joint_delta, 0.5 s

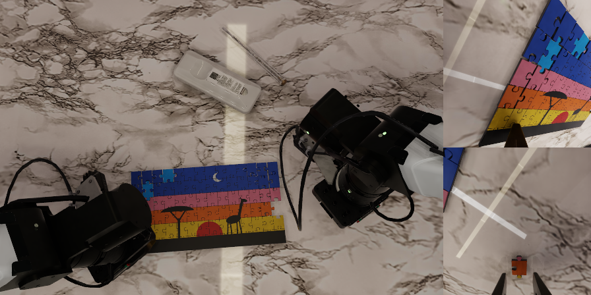R joints 46 100 59 -48 -3 8, 198 -187 25, -3 4 -100, 60 -80 -5, 25. L joints -66 93 41 -9 1 -101, 144 87 17, 20 -44 -88, 52 -71 47, 0. Camera -2 -4 859, 32 -1 -95, 2 -100 2

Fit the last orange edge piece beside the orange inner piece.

R500502492510497498501 L501503500486503500500
